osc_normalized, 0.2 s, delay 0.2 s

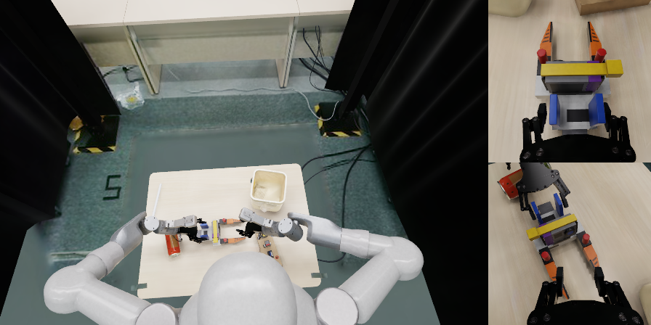R 345 4 151, 28 70 -65, 92 -38 -2, 40. L 353 180 71, 3 -77 -64, -100 -3 0, 68. Camera 48 -8 1299, 46 -1 -89, -6 -100 -2

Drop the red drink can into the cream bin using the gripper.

[0.011, -0.161, 0.012, 0.005, 0.001, 0.009, -0.15, 0.009, 0.000, 0.011, -0.002, -0.007, -0.003, -1.00]
